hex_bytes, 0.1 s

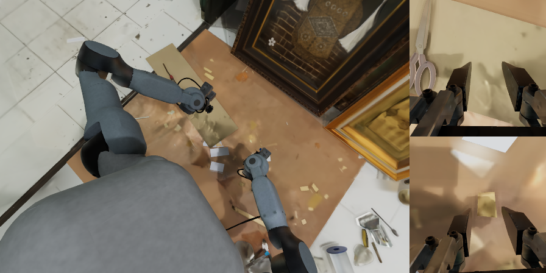R 241 1166 171, 11 99 12, 74 0 -67, 34. L 18 1066 470, 22 93 29, 78 0 -62, 33. Camera 1199, 0 96 28, 100 0 0

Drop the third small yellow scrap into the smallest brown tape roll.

7FF801833800800800A7A800800800800800800ACE
